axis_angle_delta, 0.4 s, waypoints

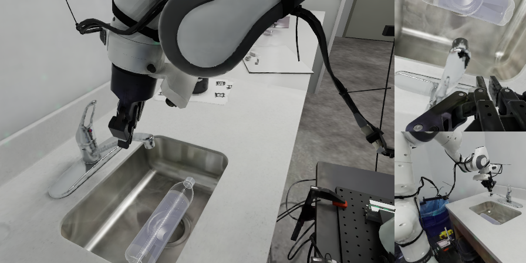R 624 153 157, 26 6 -96, -22 97 0, 12. Camera 347 478 460, 29 -77 -57, -93 -36 0

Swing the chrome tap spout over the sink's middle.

position: -6.0 1.9 9.6; rotation: -0.51 0.82 -0.26 0.8; gripper: 7.0
